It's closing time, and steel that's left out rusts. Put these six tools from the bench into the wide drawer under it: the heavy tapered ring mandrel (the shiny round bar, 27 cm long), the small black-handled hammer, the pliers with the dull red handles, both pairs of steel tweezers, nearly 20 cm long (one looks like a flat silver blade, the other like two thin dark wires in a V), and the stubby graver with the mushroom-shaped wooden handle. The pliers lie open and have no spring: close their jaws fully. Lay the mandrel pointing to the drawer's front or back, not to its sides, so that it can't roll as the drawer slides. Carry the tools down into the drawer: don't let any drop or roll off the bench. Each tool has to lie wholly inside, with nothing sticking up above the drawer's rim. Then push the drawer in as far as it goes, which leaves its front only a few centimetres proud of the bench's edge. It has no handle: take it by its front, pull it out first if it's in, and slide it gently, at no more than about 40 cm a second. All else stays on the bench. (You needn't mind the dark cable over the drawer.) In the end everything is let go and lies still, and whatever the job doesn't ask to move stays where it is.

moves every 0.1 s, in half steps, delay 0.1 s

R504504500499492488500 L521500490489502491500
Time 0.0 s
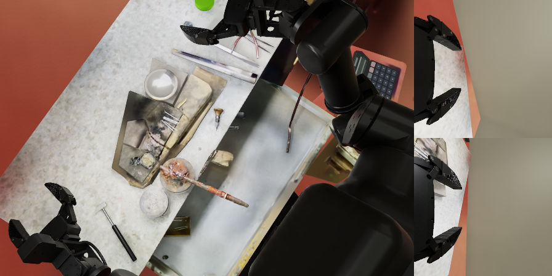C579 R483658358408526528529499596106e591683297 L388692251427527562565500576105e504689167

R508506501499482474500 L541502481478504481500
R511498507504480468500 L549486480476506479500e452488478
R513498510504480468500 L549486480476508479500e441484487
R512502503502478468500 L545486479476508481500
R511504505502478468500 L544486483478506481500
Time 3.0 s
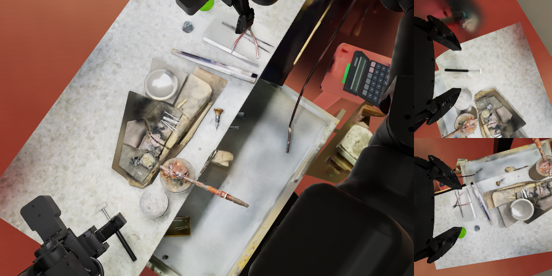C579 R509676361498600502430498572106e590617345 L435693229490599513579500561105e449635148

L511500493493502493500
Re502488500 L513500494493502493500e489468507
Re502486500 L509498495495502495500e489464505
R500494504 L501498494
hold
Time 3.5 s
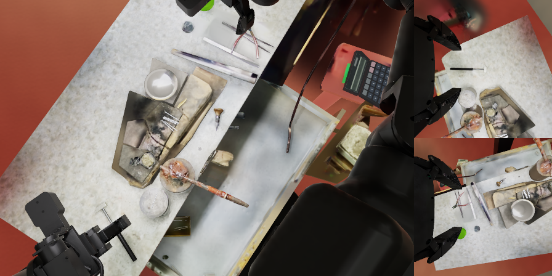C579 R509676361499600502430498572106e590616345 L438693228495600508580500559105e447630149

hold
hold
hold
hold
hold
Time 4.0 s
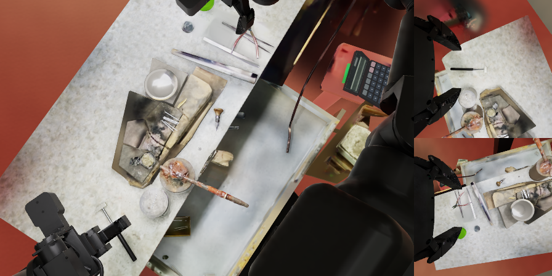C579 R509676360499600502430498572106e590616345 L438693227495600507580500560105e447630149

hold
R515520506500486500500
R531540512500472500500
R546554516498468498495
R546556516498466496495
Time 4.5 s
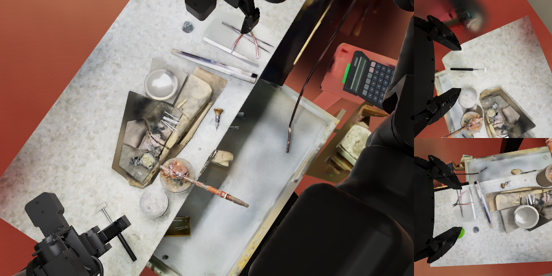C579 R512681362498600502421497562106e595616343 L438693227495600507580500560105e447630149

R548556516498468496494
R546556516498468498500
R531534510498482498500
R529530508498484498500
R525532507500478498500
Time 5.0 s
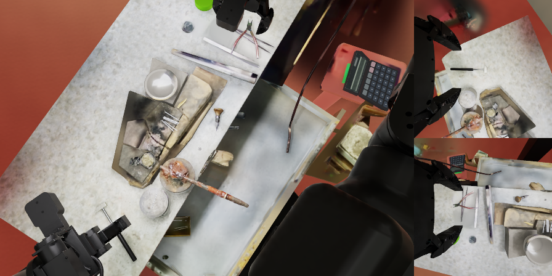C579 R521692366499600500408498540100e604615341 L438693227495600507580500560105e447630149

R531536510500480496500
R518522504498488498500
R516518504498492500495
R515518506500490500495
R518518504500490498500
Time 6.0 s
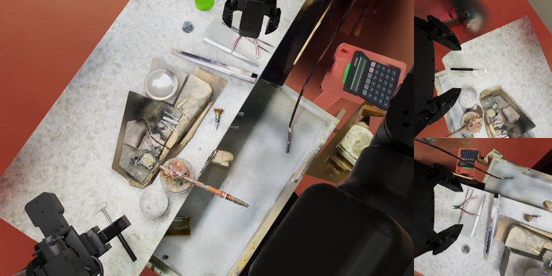C579 R528700368499600500402499520095e606615339 L438693227495600507580500560105e447630149

R506508501
R502504498
hold
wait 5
R500518498500498496500 L500524502500500502475
R498536498499498492500 L498548504502500502475
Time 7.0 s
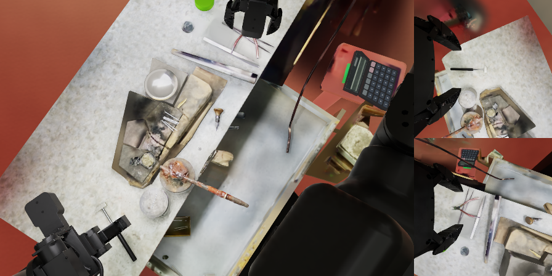C579 R530702369500600500402500518095e606616339 L438693227494600507580500560104e447630149

R498546496497498490500 L503564506504502500460
R500546498497500490500 L503566506506502503460e505512495
R502544498499500494500 L505562507504502502460e502506496
R502540498 L502554500500502502472
R502532500 L503548504500502500484
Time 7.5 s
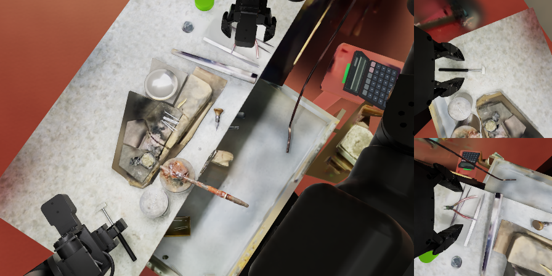C579 R529712368506600499402506517095e601619342 L437708229491599511580501560047e448634148

R502524500 L505546505500502498494
R502518500 L503534504
R502516500 L504524502
R500510502500502498483 L504512502500500498464
R500504502500502498483 L504504502500500498464
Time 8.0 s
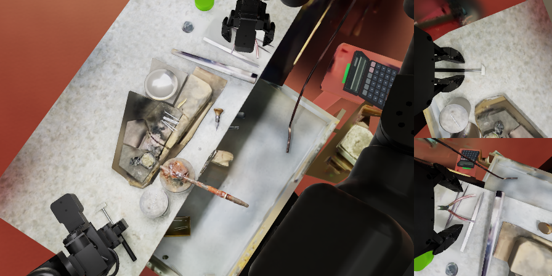C579 R529718368507600499402507517094e599620342 L436716229491599511581500559032e449637149

R500500502500500500486 L504500502500500500474
R502500500500500500494 L504500502500500500490
L506502503500502500490
L504502502500502500490
hold
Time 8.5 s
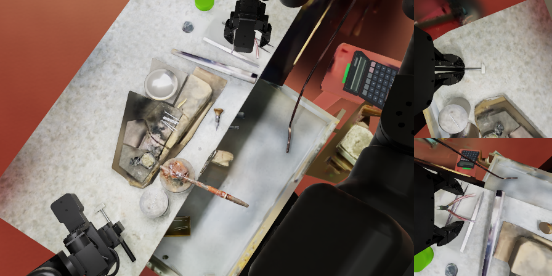C579 R529718368507600499402507517080e599620342 L436717229491599511581500559012e449637149

R500496502500500500485
R500492502500500500485
R500490502500500500473
R498490500500500500479
R496492498500500502460
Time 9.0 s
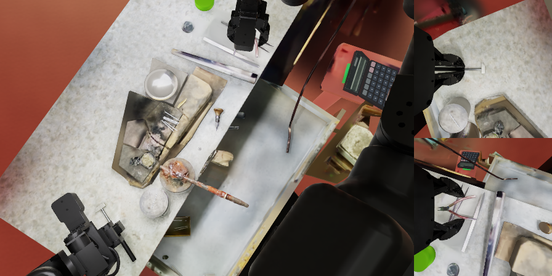C579 R530716368507600499402508518062e600620342 L437717230491599511581500559012e449637150

R494496497500500502460
R496480498500500500460 L502482498
R498464496500498500460 L502464498
R505448495500498502460 L505448495
R511442491502500502460 L507442489
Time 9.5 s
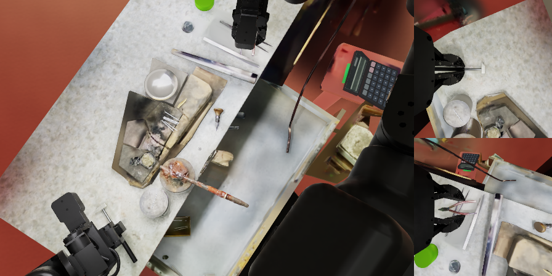C579 R531712367508600498402508517043e601619341 L438713229492599511581500559012e449636149

R516444488 L514444488
R516446484 L516448486
R509466493 L507468491
R500484500 L498486498e499482494
R496494500 L494494499
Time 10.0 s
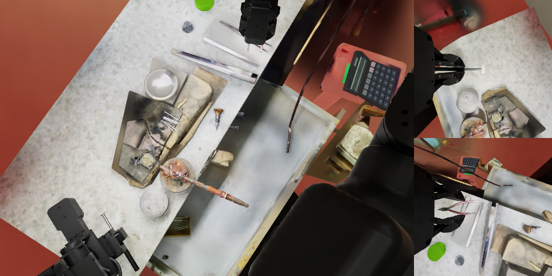C579 R534702365507600499402507518043e608615339 L442703226492599511581500558012e449632145

R496494500 L494494499
R498494500 L494496499
R498496502 L494496499
L496496500
L496498500
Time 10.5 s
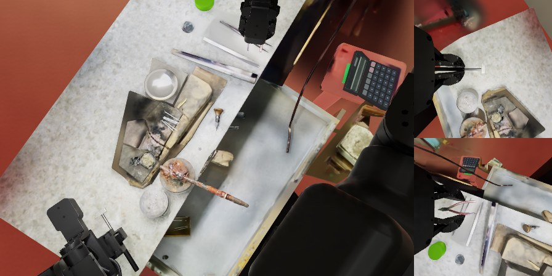C579 R534701365507600499402507517043e608615339 L442703226492599511581500559012e449630144

L498498500
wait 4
R519506480 L524502487
R539510462 L545502475
R552518450 L560506467
R553522446 L563506465500500498490
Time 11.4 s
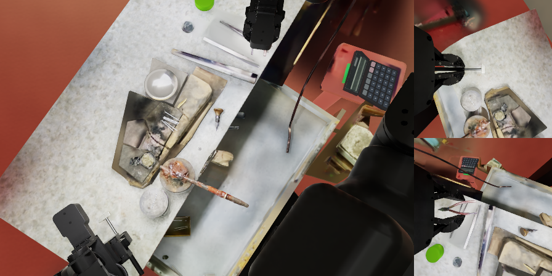C579 R538702360506600500402506517043e612613336 L446702223491599511581501559012e451630140

R549526444498500500490 L563506463
R547528443 L561506463
R543530441500500500490 L563506465498500500490
R542532439 L563508465e520486468
R538534438 L564512468e520486470
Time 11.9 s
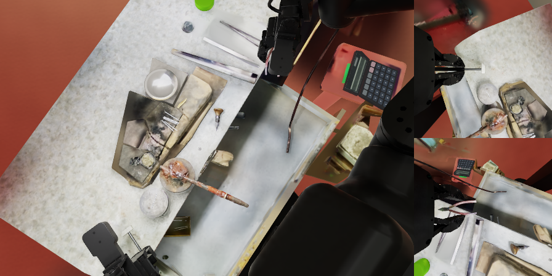C579 R548708347505600500402505517043e621610330 L461703215491599511580500560012e456628131

R536536438498500500490 L562512469500498500490
R532538437e509480489 L564516473
R530540435e503482494 L568522474
R526540437 L567528478
R522542434498500500490 L567532480
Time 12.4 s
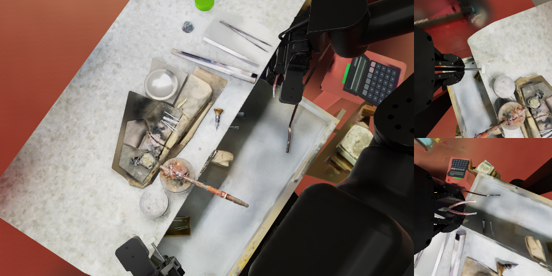C579 R554716333504600500402504517043e624607328 L476707209490599511579501561012e460628125

R516546433 L564540486
R516546433 L562544489498498496490
R512546433498498500490 L559548497
R510548435 L554552501
R508548432 L547556508
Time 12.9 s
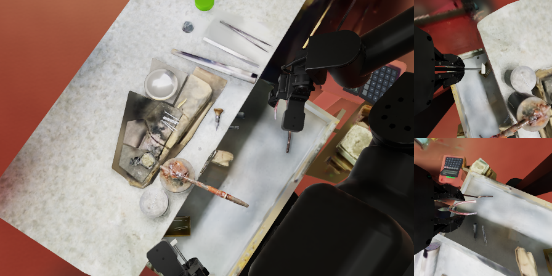C579 R556727319503600501401503517043e620610331 L489717207491599511579500562012e462635126

R506548434496500500490 L543560511
R506548434 L534562516
R508548436 L532562518
R506548434498500500490 L526564521498498500490
R506548434 L523564523
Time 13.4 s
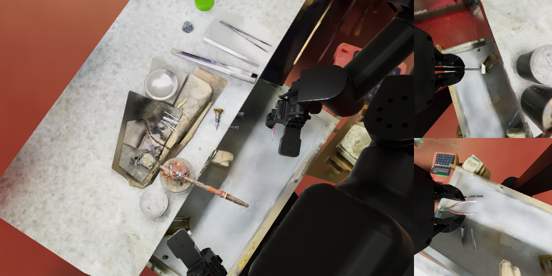C579 R556739306502600500402502517043e611622337 L496731212491599511578500562012e462647134

R508548434 L521562523
R505548438498498500490 L521562525
R505548438 L521562527
R507548438e468576484 L521562525500498498490
R507548438e473576477 L519562524
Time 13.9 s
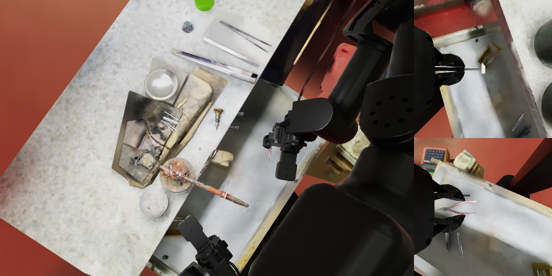C579 R555750291501600500401501517043e598639338 L501746219491599511578500563012e463658143

R507550438500500500490 L519564523
R503552442 L519564523
R506550448 L518560518
R508532469 L513540510
R504528482 L507534505
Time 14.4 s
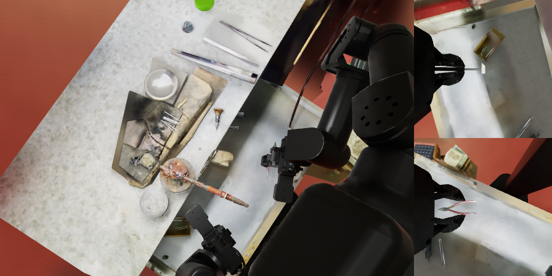C579 R556762278500600500401500516043e591655332 L504761224491599511578500563012e466666151

R503532488 L505534505
R504532486 L506534503
R503526488 L508526501
R503518492 L506518501
R503514494 L506516501
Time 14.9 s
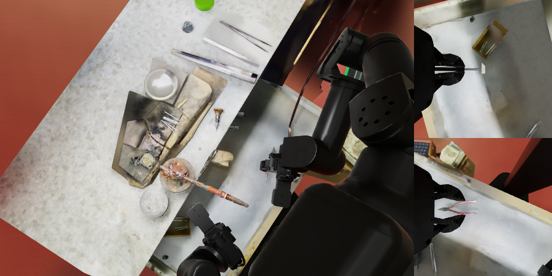C579 R556769276501600500401500517043e590660329 L505768225491599511577500563012e468669153

R502514496e513506492 L504516500
R502516496e513506492 L504516498
R506516499 L504516498
R504516498 L506516501
R502510498 L506512501
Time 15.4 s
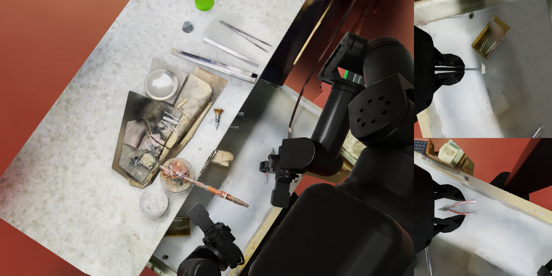C579 R556772276501600500401500517043e591662327 L505771225491599511577500563012e469670154

R502506496 L504506498
L504502498
L504502500
L504502498
L504502498
hold
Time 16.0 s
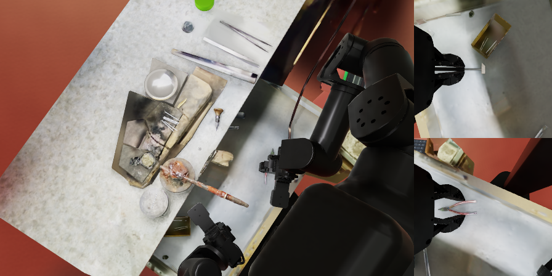C579 R556774276501600500401500517043e591662326 L505772225491599511578500563012e469670155

hold
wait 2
R500500500500500502516 L500500500500500500520
R500500500500500502516 L500500500500500500520
R502498502500500500515 L500500500500500500517
R500498502500500500507 L500500500500500500507
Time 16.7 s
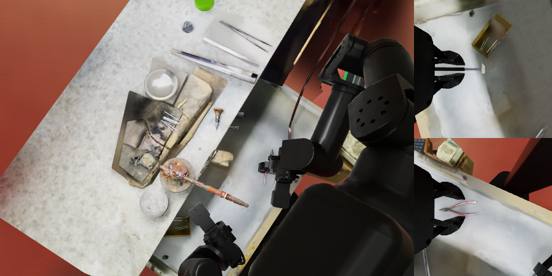C579 R556774275500600500401500516054e591662326 L505772225491599511578500563026e469670155

hold
hold
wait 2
R498468502 L500470500
R498436504 L500442500
R484414514 L492414499500500500517
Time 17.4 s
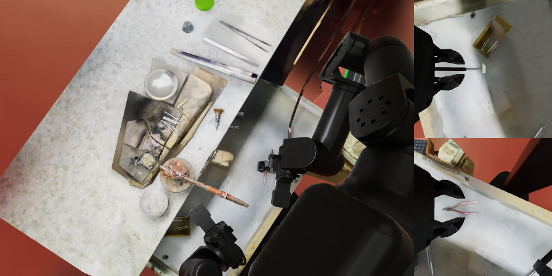C579 R556769276500600500401500516058e592660328 L506769225491599510577500563030e469669153

R471404525 L487400494502500500517
R453402539500498502500 L483392490502500500539
R449406542 L482394484502500500530
R444406546498498502500 L481408488502500500539
R444406544e519442523 L485422488502500502525
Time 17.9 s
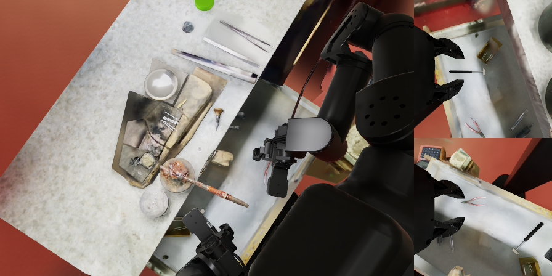C579 R548746283501600499401501515058e591648336 L503745221492599510577500564070e464661147

R447418542502498504500e518454514 L490454497502500502516
R455432535 L496482500502500500506
R462438530500498502500 L494496499
R473460521 L496498502
R469460522 L496498502
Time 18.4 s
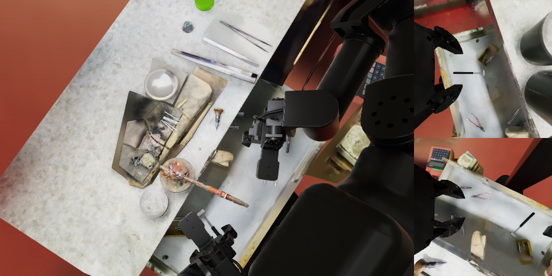C579 R538728291500600498401500513058e594637340 L502738220492599510577500564090e462657144

R471452523 L498498502
R456440531500498502500 Le489490509
R469460520 Le487488510
R465460524
R463454524
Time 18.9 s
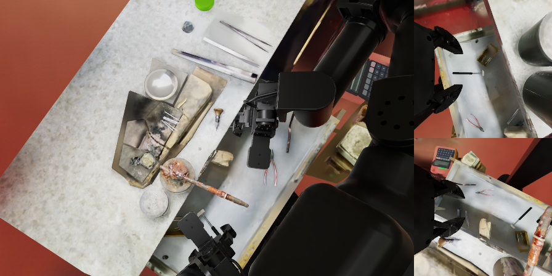C579 R531718296501600497401501512058e594632342 L501737220491599511577500564090e461656145

R450446532500498504500
R444450533500498504495
R444454533502500502495
R459470519 Le487490510
R464480514500498502489 Le487488510
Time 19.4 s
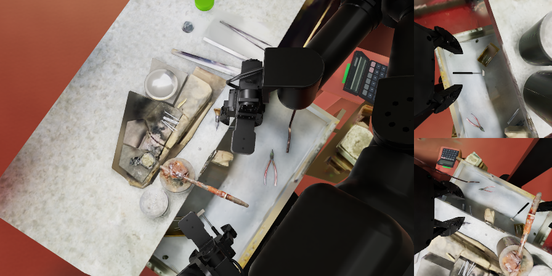C579 R520707302500600497401501511055e590628343 L502737220491599511577500564090e460656145

R464482512500498500490e482512502
R460482515502500502492e478514501
R475492505
R481496504498500500489
R479496504498500500490
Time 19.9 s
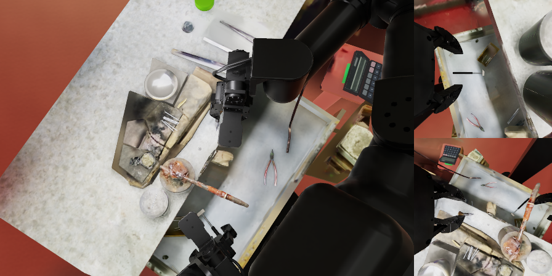C579 R513703305500600497401500510044e586629344 L502737220491599511577500564090e459655146

R479496504500500500492 Le489490511
R484498502 Le487488510
R484498502
R485498504
R484498502
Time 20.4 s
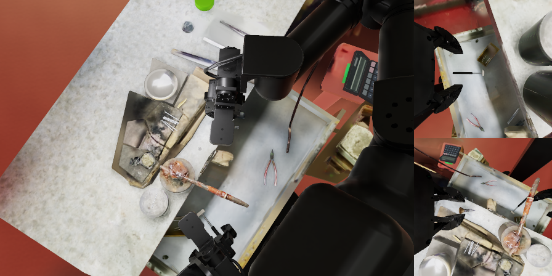C579 R509702306500600497401500510035e583630344 L502737220491599511577500564090e458653147

R488498503
R492500499
Le491492507
Le493494507
hold
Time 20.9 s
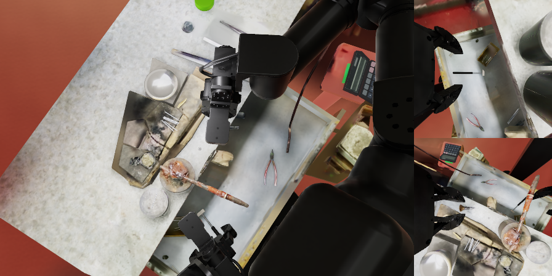C579 R507702307500600497401500510035e581631344 L502737220491599511577500564090e457653148

hold
hold
R500522500
R500544498
R505556495
R507554493498502498500
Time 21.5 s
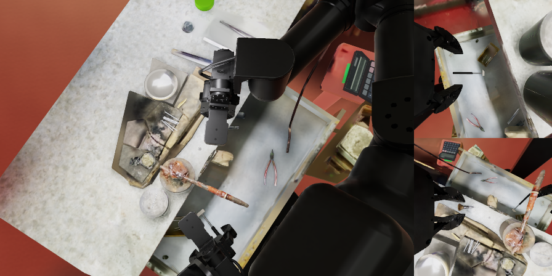C579 R506707307499600497401499511035e581632344 L502737220491599511577500564090e457653148

R505546495
R505540495
R504530497
R504526497
R502514498498498500466
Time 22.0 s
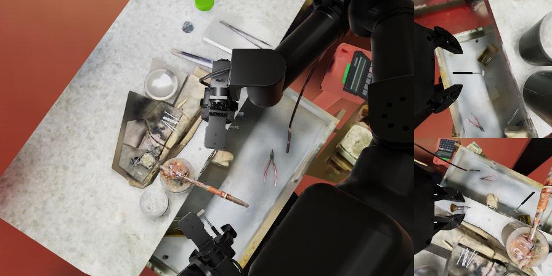C579 R506716306499600497401500512035e580636343 L502737220491599511577500564090e457653148

R502508496498498500466
R502502498500500500475
R502502500500500500488
R502502498500500500488
R502502498500500498488
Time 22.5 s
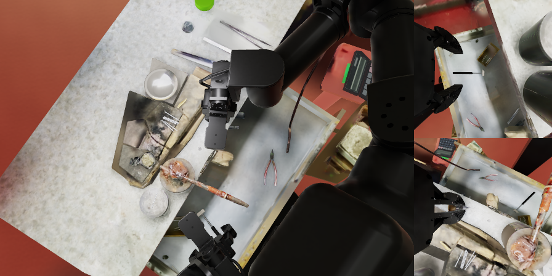C579 R506717306499600496401500511014e580636343 L502737220491599511577500564090e457653148

R504484498
R504466498
R507450495
R509442493
R516444488
